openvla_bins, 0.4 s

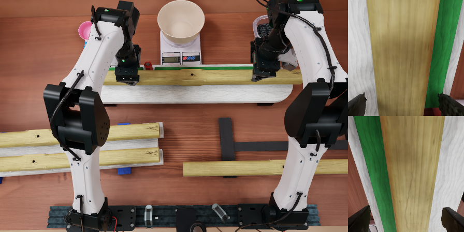R 255 -148 750, -13 36 92, -4 93 -37, 68. L -135 -137 770, 2 33 95, 1 -95 33, 67. Camera 783, -2 -32 -95

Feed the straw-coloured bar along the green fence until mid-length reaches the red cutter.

143 137 152 127 126 129 190 128 128 129 128 128 128 190
